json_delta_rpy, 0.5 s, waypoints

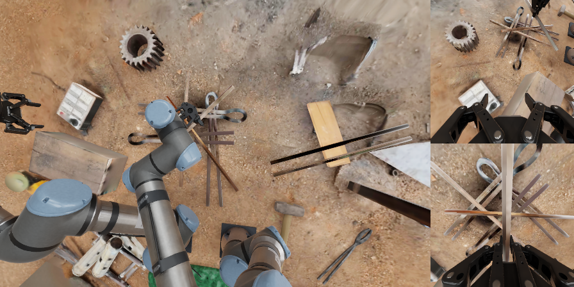R 480 106 174, -15 14 -98, -70 -72 1, 18. L 519 628 311, 1 -35 -94, -93 -36 12, 87. Camera 464 -166 956, -1 16 -99, 6 -98 -16

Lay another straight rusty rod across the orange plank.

{"right": {"position": {"x": 2.1, "y": -1.6, "z": 16.0}, "rotation": {"roll": 1.1, "pitch": 0.5, "yaw": 0.0}, "grip": 0.01}, "left": {"position": {"x": 0.0, "y": 0.0, "z": -0.3}, "rotation": {"roll": 0.0, "pitch": 0.0, "yaw": -0.1}}}
